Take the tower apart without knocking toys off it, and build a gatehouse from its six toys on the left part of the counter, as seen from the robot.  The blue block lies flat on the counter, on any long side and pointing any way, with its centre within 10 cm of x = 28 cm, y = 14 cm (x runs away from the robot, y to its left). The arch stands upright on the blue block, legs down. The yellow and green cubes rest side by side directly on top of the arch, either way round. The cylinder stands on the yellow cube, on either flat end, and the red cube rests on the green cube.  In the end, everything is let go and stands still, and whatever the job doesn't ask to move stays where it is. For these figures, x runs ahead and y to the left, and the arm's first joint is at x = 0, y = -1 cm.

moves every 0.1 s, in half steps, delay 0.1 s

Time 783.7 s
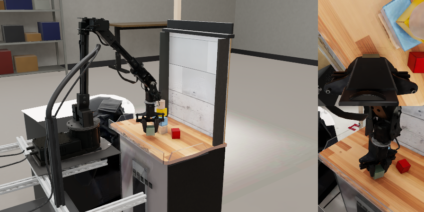C518 R495612510500600499401500490029

R498514501498500501490
R498514501
R500514500
R499508498
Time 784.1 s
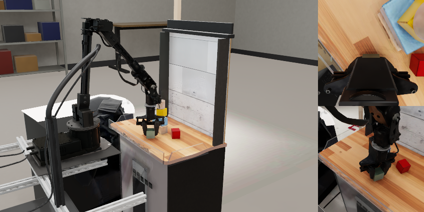C518 R495615510500600499400500491029

hold
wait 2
R500500500500500500514
R500500500500500500512
R503480503502500499518
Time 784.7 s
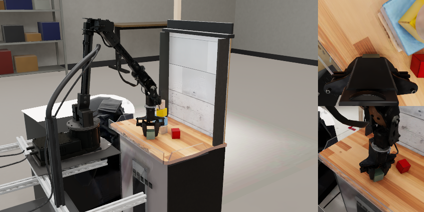C518 R495615510500600499400499491035

R509458508503500497510
R507432508503500497505
R505414509
R511400522505500496500
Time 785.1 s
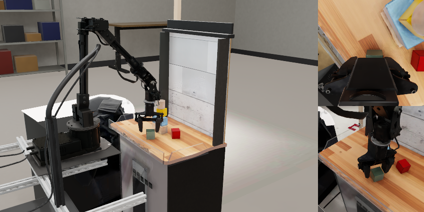C518 R493609509497600498400497492049

R515392533505498496500
R524404549
R527418561500496500500
R526442563
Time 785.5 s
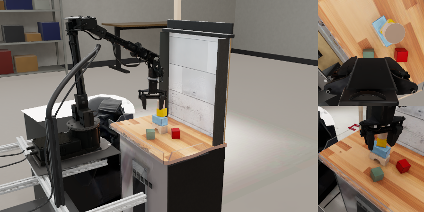C518 R497589516498600500400498493049

R522464558
R516476545
R508484525
R508500520499498498500
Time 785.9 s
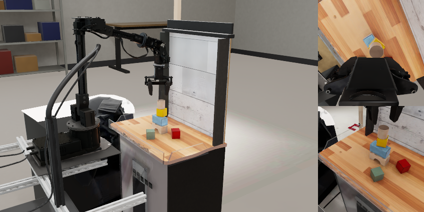C518 R502582526499600501400499492049

R511508522
R509510522
R505510511
R505510503
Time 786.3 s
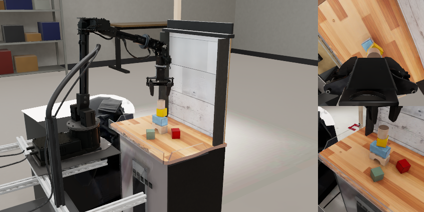C518 R503584529498600500400498492049

R504510499499498496500
R503510497
R501512496496498499500
R500514494
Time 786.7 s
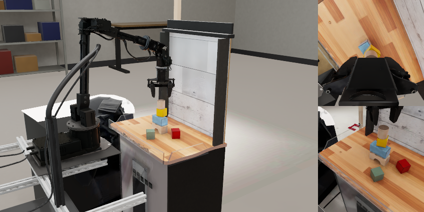C518 R504585530500600500400500492049

R501508496
hold
hold
hold
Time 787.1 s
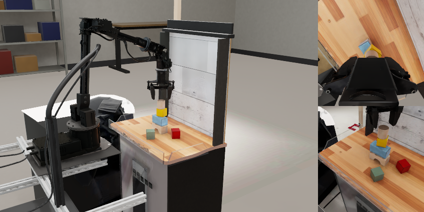C518 R504587529499600499400499492049

R501508497
R499518498
R499526498
R501526497
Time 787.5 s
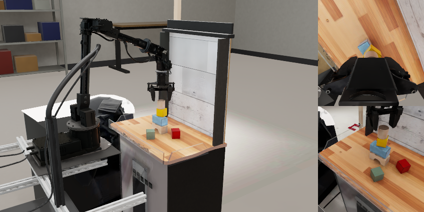C518 R504589529500600499400500491049

R501522497
R499520498
R499510498497500499460
R500502500497500499460
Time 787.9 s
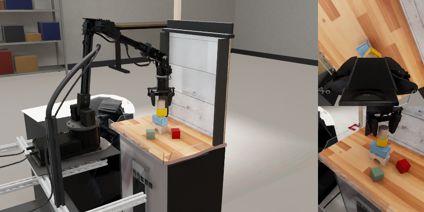C518 R504593529500600499400500491041

R500500500500498500466
R500500500500498500472
R500500500500500500472
R501500502500500500472
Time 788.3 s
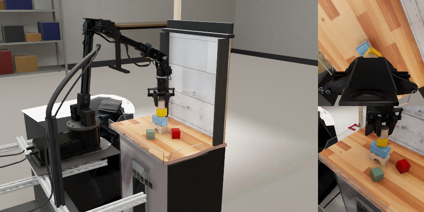C518 R504594529500600498400500492028

R501476504501498497490
R502454506503498497490
R501458483
R501468462500500500490
R500480439
R503492422501502497490
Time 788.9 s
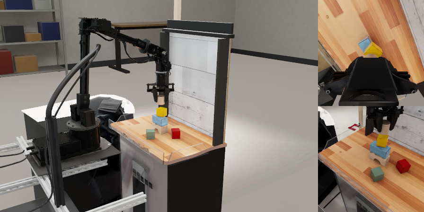C518 R503589526500600498401500490028

R505496427
R506504433
R503514430
R503518428
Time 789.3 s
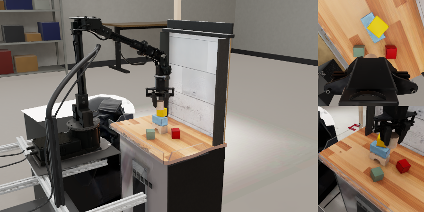C518 R503591510499600498401499489028

R503536442500502500490
R501554458
R497562465
R499542475497502503490
